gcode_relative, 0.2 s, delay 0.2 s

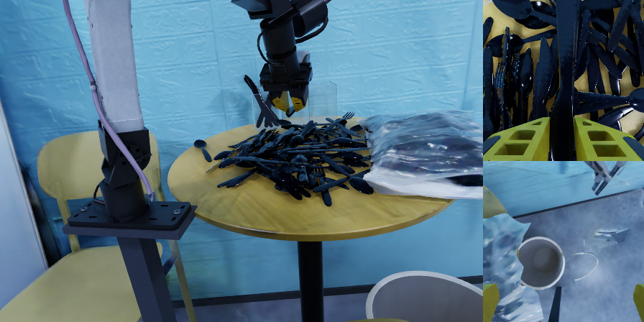R 276 -374 313, 50 0 -87, 1 -100 1, 94. L 298 90 100, 42 -4 -90, -14 -99 -2, 15. Camera -416 -4 283, 88 27 -38, 25 -96 -12

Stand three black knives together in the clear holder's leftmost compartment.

T2 G91 G1 X-0.5 Y-0.4 Z0.0 A-0.1 B0.0 C0.0 S11.4
